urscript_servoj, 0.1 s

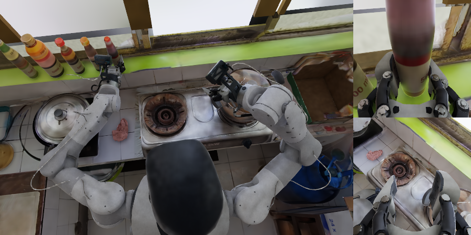R joints 11 -41 45 -108 8 14 84, 401 -113 519, 60 63 -50, 75 -65 9, 55. L joints 33 -34 -34 -99 19 32 -7, 652 289 360, 100 -7 3, -7 -100 0, 42. Camera -8 -5 1207, 38 1 -93, -1 -100 -2
servoj([0.1919, -0.7107, 0.7810, -1.8834, 0.1372, 0.2366, 1.4722]) # right
rq_move(145) # right
servoj([0.5833, -0.5851, -0.5874, -1.7350, 0.3400, 0.5542, -0.1292]) # left
rq_move(169) # left

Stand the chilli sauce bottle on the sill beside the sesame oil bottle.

rq_move(144) # right
servoj([0.5922, -0.5840, -0.5856, -1.7375, 0.3404, 0.5569, -0.1194]) # left
rq_move(255) # left
